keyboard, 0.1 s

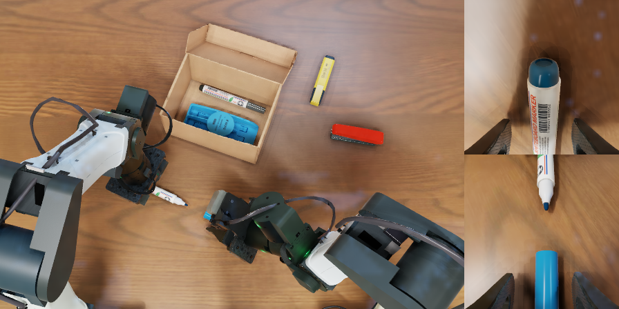R -3 901 176, -72 62 32, 41 1 91, 39. L -135 899 239, 12 99 -7, 44 1 90, 42. Camera 914, 3 95 32, 100 -3 0

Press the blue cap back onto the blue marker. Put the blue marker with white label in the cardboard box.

-
